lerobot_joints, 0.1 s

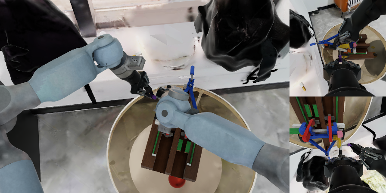R joints -134 -79 98 91 -26 2 -53, 589 112 242, 57 20 -80, -14 98 15, 3. L joints -32 -39 66 -79 -38 25 63, 553 166 212, 7 -49 -87, -99 -10 -2, 13. Camera 129 17 1232, 37 15 -92, 39 -92 0
{"right_j1.pos": -134.3, "right_j2.pos": -79.2, "right_j3.pos": 98.3, "right_j4.pos": 90.9, "right_j5.pos": -26.1, "right_j6.pos": 1.8, "right_j7.pos": -53.0, "right_grip.pos": 3, "left_j1.pos": -32.0, "left_j2.pos": -39.3, "left_j3.pos": 66.1, "left_j4.pos": -79.1, "left_j5.pos": -38.1, "left_j6.pos": 24.8, "left_j7.pos": 63.2, "left_grip.pos": 13}

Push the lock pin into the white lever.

{"right_j1.pos": -134.3, "right_j2.pos": -79.2, "right_j3.pos": 98.3, "right_j4.pos": 90.9, "right_j5.pos": -26.1, "right_j6.pos": 1.8, "right_j7.pos": -53.0, "right_grip.pos": 2, "left_j1.pos": -32.0, "left_j2.pos": -39.3, "left_j3.pos": 66.1, "left_j4.pos": -79.0, "left_j5.pos": -38.1, "left_j6.pos": 24.9, "left_j7.pos": 63.0, "left_grip.pos": 0}
